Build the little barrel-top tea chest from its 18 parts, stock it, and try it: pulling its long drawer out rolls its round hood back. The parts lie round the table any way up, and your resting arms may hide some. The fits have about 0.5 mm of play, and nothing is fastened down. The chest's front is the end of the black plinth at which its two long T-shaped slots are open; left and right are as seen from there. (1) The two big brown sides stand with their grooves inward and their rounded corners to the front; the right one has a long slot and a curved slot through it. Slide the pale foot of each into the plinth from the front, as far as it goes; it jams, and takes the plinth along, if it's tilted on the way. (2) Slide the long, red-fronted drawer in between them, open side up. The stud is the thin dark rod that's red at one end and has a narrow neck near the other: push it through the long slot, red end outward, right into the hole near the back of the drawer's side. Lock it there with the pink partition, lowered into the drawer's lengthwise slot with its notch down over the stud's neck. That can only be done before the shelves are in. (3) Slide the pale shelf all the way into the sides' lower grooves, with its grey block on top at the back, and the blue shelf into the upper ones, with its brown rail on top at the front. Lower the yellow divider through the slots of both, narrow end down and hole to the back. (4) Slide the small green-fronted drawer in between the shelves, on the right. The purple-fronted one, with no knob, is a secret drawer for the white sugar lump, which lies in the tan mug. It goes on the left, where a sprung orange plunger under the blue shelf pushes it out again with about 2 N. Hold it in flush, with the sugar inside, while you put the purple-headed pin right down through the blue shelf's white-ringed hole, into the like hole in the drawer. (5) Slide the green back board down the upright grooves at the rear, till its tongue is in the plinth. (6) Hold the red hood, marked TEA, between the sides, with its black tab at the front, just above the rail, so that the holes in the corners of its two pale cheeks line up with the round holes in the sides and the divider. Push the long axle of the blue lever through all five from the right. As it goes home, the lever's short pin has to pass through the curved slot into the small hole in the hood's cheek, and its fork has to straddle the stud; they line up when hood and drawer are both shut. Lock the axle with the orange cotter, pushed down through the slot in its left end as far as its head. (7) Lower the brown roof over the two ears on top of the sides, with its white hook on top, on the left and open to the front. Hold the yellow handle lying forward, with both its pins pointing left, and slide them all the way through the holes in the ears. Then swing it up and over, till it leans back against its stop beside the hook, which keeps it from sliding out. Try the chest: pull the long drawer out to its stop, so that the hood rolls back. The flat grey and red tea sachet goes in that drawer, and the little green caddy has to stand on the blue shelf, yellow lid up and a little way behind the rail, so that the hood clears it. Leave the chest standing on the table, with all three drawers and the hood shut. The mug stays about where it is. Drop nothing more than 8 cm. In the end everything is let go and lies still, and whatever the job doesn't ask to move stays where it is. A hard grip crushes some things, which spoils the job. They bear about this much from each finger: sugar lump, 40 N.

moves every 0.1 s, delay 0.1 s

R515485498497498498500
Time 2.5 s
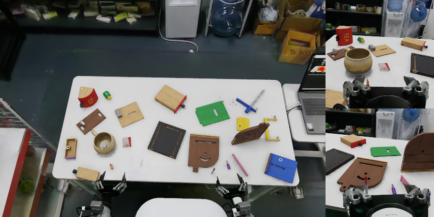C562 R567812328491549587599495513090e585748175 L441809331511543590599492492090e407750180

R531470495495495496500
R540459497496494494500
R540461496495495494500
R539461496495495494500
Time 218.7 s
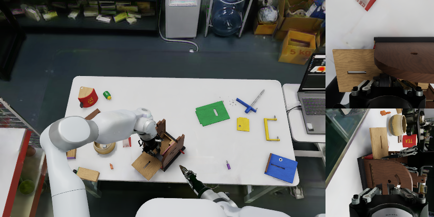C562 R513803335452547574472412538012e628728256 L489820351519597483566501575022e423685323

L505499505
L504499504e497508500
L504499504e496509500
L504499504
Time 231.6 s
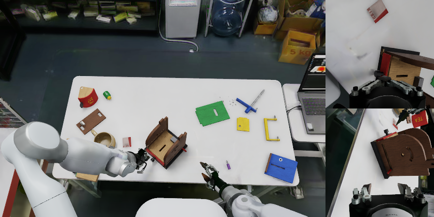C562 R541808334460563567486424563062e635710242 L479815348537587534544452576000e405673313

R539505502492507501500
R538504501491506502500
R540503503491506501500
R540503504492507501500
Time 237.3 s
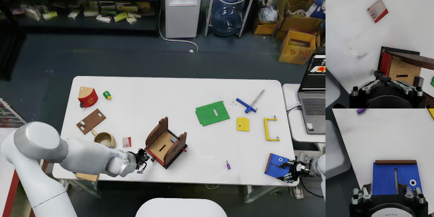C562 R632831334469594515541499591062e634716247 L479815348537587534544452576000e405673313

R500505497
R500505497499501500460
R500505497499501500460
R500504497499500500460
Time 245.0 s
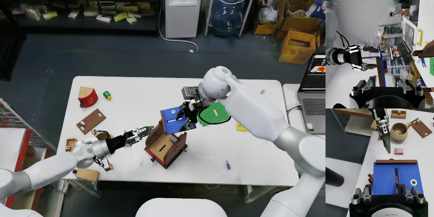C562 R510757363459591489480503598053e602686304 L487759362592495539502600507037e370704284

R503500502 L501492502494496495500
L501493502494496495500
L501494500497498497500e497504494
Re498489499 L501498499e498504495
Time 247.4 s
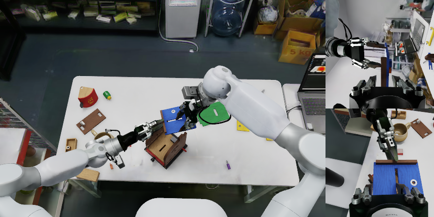C562 R510757363460591490481502598053e601680304 L498756368589491544511599498037e374708290

L505501504
L503500503e501505500
L500500502e499505498
L499500501500500500464
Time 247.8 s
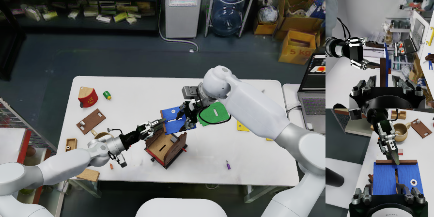C562 R510757363460591490481502598053e601680304 L499757369589491544511599498037e375709291

L499500501500500500464
L499500501500500500476
L499500501500500500483
L500500501500500500483
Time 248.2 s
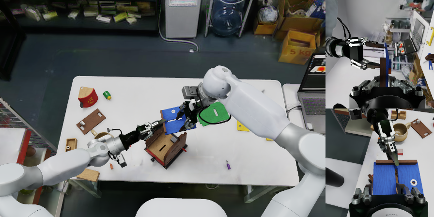C562 R510757363460591490481502598053e601680304 L499757369589491544511599498018e375709290

L500500501500500500483
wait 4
R501500498500500501514
R501500497500500501510
R501500497499500500508
Re498494500
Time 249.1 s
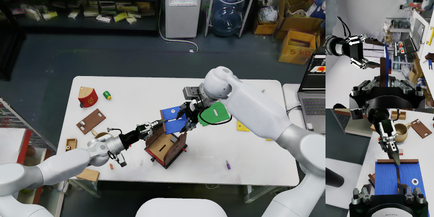C562 R511757362459591490481502598062e602679303 L499757369589491544510599498018e375709291

R504489500e499487497
R510478502
R513472505
R514473506
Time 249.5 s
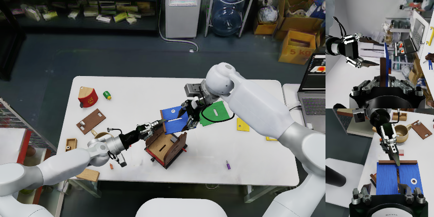C562 R513751362460591489480503598062e601676302 L499757369589491544510599498018e375709291

R508484504
R503494503e500491497
Re499493498
R502501501
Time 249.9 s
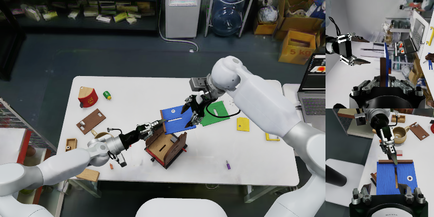C562 R516745363459591489480503598062e602672300 L499757369589491544510599498018e375709290

hold
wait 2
R500501495505502501500 L488503491500498500490
R500501489510503503500 L476507482500496500490
R501498483511502503500 L471512477499495501490
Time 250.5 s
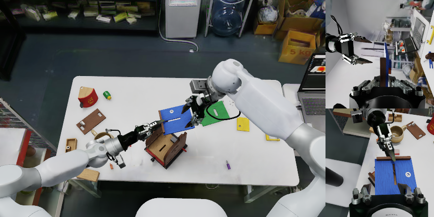C562 R516746363458591495483498599062e605672298 L496757367588491546511599500018e373709288

R500498487507501502500e517495481 L483509484499497501490
R499500487507501502500e516496481 L484507484499497500490
R502504487510503502500 L478508480499496500490
R502506482510503503500 L472513476498495501490
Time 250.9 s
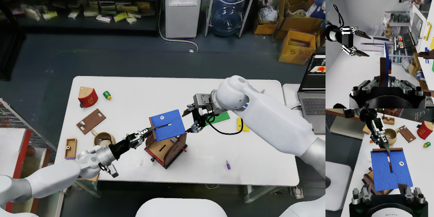C562 R516746358455589511488482598062e614672288 L485760360585492552509600500018e367708278

R500503486506501502500 L483509484499497500490e491502478
R499506487507501502500 L484509484499497500490e492503479
R500511488510503503500 L478510481499495501490
R501516481510503503500e519509473 L473513478499494501490
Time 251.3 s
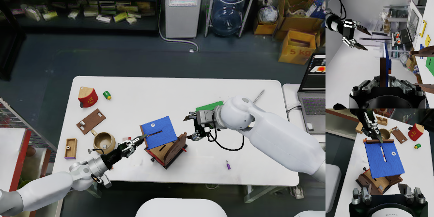C562 R516749354453585525493469595062e621676279 L476764353582493557508600500018e363707269

R500511485506502502500e510501483 L484509484499497500490
R500516484506502502500 L485512484499496500490
R501522487510503503500 L480514480499495501490
R501532478509503503500 L476521475498494501490
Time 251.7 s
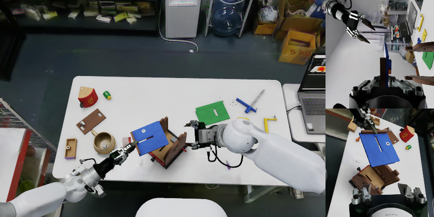C562 R516755350451578539498455589062e627680271 L468768347578494563507600501018e361706262

R500522483504501501500 L485513484499496500490
R499524484504501501500 L489517483498496501490
R501529489508503502500 L486521481499493501490
R501540479507503503500 L483529476498492501490
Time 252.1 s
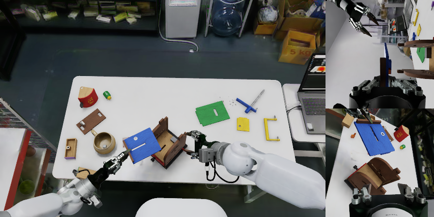C562 R517764346451572549503445583062e630687266 L460774341572495570506600502018e360706259

R499526484504501502500 L491520483498495501490
R499527484502501502500 L497524487498495501490
R500530490507502502500 L498529487499493501490
R502541482505503502500 L500538482498492501490e507528509
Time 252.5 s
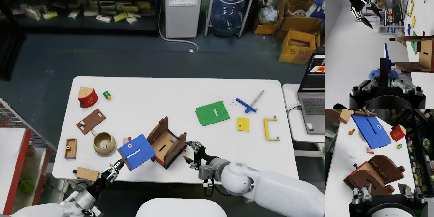C562 R517773343451566557506437578062e631692264 L457781336565496576504600502018e360710260

R501528485 L500526487498495501490e504520502
R500528487502501501500 L505525491498495500490
R499530491507502502500 L508529495500493501490
R501540484504502502500 L514534491499494501490
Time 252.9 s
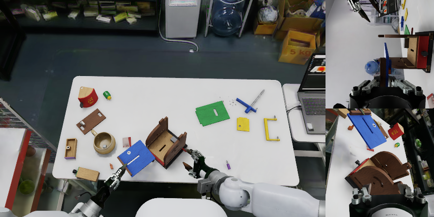C562 R517786339451558566511430570062e631699266 L457794332556498583502600501018e364720263

R501530487502501501500 L509524494499496500490
R501524491502501500500 L508519496499497500490e507523495
R500521493503501501500 L507518498500496501490e507522492
R501522492502501500500 L507517497499496500490
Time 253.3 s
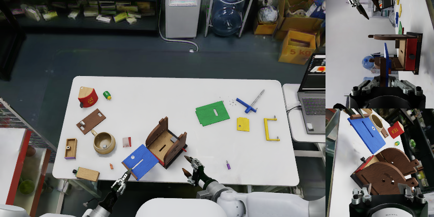C562 R517794336451554569514427567062e629704270 L460802331552499586501600500018e368730266

R502518494501501500500 L506514498499497500490
R501513495501500500500 L505511498
R501511496501500500500 L505509498500499500490
R500510496501500501500 L504508499500498500490e503512490
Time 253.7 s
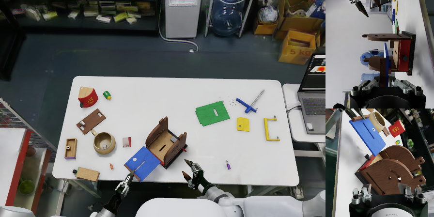C562 R517800335452551571515425564062e627709272 L462808330548500588501600499018e371737264

R500510497 L504507499e503512488
R501510497501501500500 L502508499500498500490
R500509497 L503508499
R500507497 L503504498
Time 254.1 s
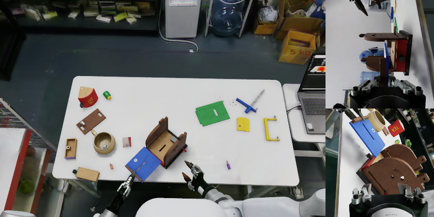C562 R517803334452550572516424563062e626711274 L463810330546500589501600500018e372740262

R500502499 L501502499e500503493
Re498498504 Le499502493
Re498498504
hold
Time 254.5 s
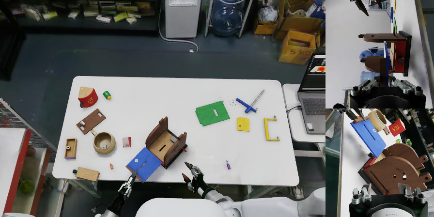C562 R517804333452550573516424563062e626712275 L464811330546500589501600500018e372741261

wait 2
L502499499
L503498498500499500490
L504498500
L505499502
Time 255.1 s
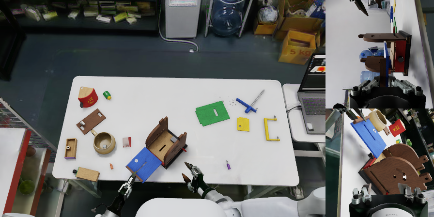C562 R517804333452550572516424563062e626712275 L464811330545500589500600500018e372742260

L504499504e500504493
L504498505e500504492
L502499505
L503499504
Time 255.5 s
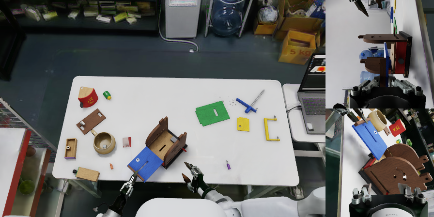C562 R517804333452550572516424563062e626712275 L466811331545500589500600500018e372743259

L505499504
L505499505
L504498506
L504498507e501504495
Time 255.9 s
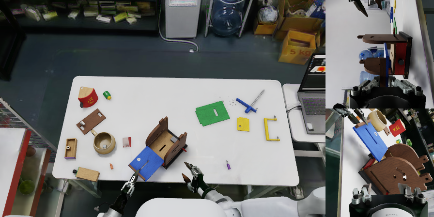C562 R517804333452550572516424563062e626712275 L467811332545500589501600499018e373744259

L503499504e500503494
hold
hold
hold
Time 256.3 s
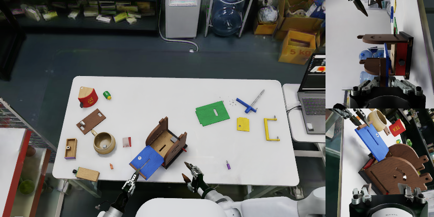C562 R517804333452550572516424563062e626712275 L468811333545500589501600500018e373745258

hold
L507499508
L513500515
L516499519
L515499519
L515499519e508511500
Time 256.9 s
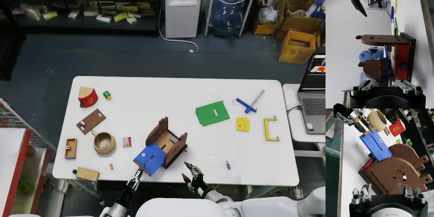C562 R517804333452550572516424563062e626712275 L473811338545500589501600500018e376747260

L515499520e508512498
L514499518
L515499518
L515499519
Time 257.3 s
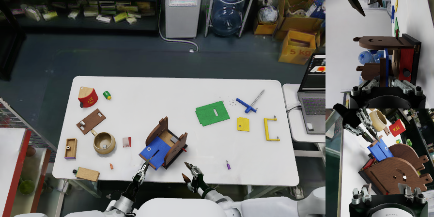C562 R517804333452550572516424563062e626712275 L479811345545500589501600500018e379751261

L513499517
L509499512e506509496
L507499510e505509493
L506500509
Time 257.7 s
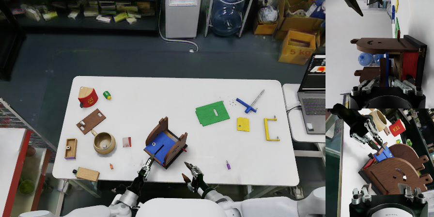C562 R517804333452550572516424563062e626712275 L485811351545500589500600500018e383755263

L506500508
L505499507
L504499506
L504499506e503506493
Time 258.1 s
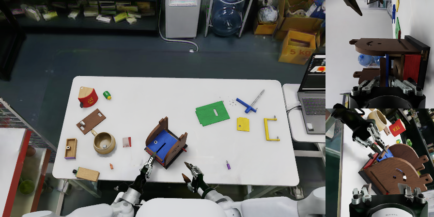C562 R517804333452550572516424563062e626712275 L487811353545500589501600500018e384757262

L503499506e504507491
L502500505
L503500504
L502500503
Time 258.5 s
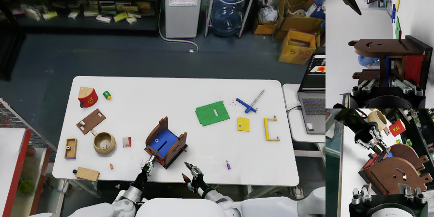C562 R517804333452550572516424563062e626712275 L488811355545500589501600500018e385758261

L501499502
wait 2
L500500501500500501514
L500500501500500501510
L500499501500500500508
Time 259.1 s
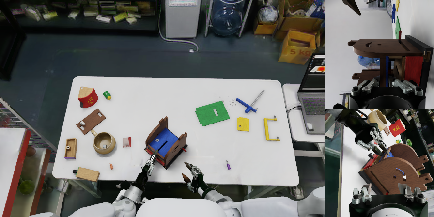C562 R517804333452550572516424563062e626712275 L488811356545500589500600500027e386758261

L500500500
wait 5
L499500497
L498500495
L497501492
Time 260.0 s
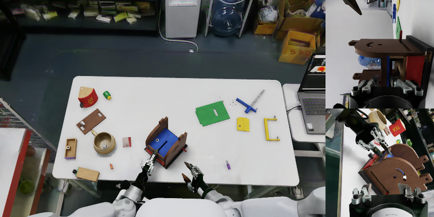C562 R517804333452550572516424563062e626712275 L488810355545500589500600500027e385758261

L496502490e498502486
L494502486e496502481
L491502486
L493502487
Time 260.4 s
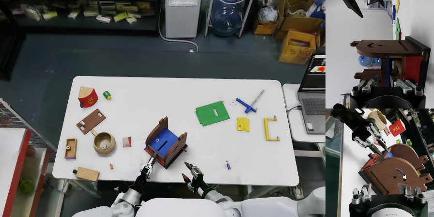C562 R517804333452550572516424563062e626712275 L486811350545500589500600500027e384758256

L496501492
L496500493e499502486
L496500493e499502484
L495502493
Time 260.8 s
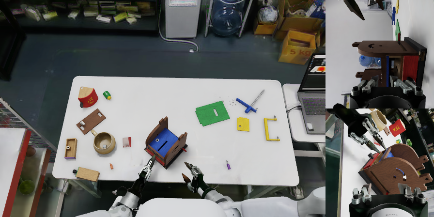C562 R517804333452550572516424563062e626712275 L485810347545500589500600500027e382758252

L496501493
L496500493
L495501493e499501486
L497501495e501502485
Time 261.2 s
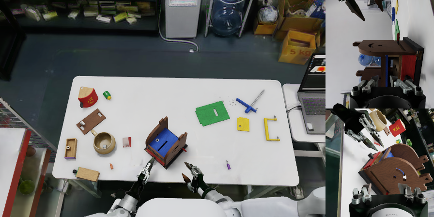C562 R517804333452550572516424563062e626712275 L483810345546499589500600501027e382758249

L497502498
hold
hold
hold
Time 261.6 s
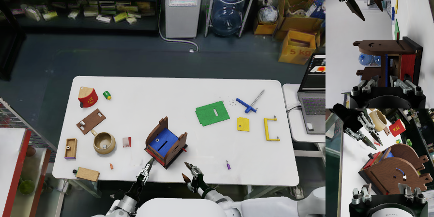C562 R517804333452550572516424563062e626711275 L483811344545500589500600500027e382758247

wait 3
R512503510501496494521
R523506519501493489521
R525504522502495490515
R524504521501495490500
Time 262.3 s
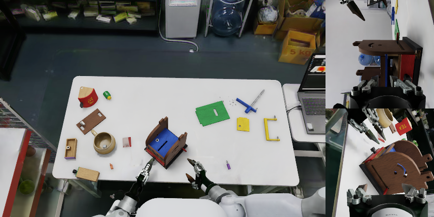C562 R522806337452554569505423563081e627706274 L483811344545500589500600500027e382758246

R527506522501493487500
R524503522502495490500
R524504521501495490500
R528507522501493487500
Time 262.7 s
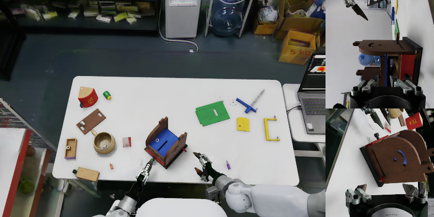C562 R531809344455562564485424563083e628699273 L483811344545500589500600500027e382758246

R524503522502495490500e502491496
R524504520501495490500e501493497
R527505523501493488500
R524502522502495490500
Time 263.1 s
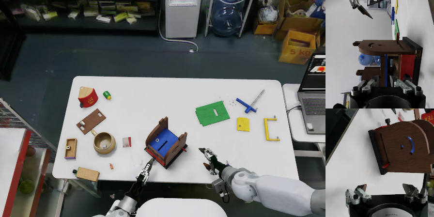C562 R541811352459568560466427560083e628695273 L483811344545500589500600500027e382758246

R524504521501495489500
R526507521500492487500
R523503521501494490500
R524504521501495490500
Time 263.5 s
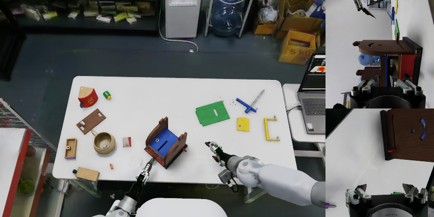C562 R549812359464573557452432556083e626691276 L483811344545500589500600500027e382758246

R527507522501493487500
R524504521501495489500e496498506
R524504520501495490500e497499505
R526505522501493488500
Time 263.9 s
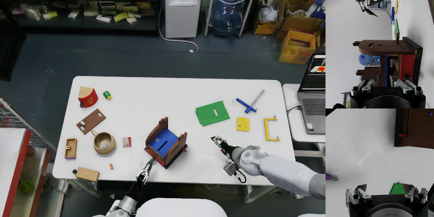C562 R559815366471579554436442550083e623688280 L483811344545500589500600500027e382758246

R523505519501494490500
R524504520501494490500
R529507522500493487500
R524503521501495489500
